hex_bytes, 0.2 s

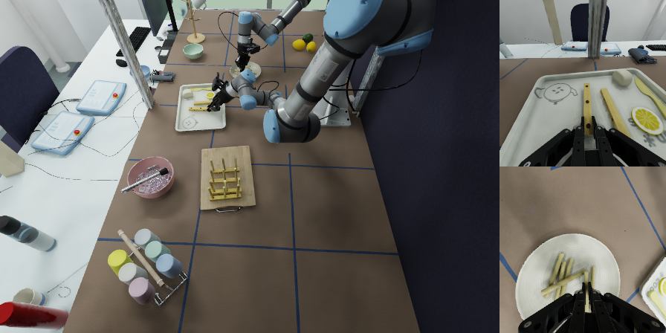R -57 982 1413, -9 97 -23, -57 -24 -79, 8. L -235 989 1082, -73 68 2, 3 0 100, 18. Camera 1015, -1 82 57, 100 1 0

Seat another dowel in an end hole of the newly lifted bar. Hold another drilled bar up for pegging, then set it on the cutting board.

82689366D7AF850874FF38CE81270A7CF7FC82BFF5
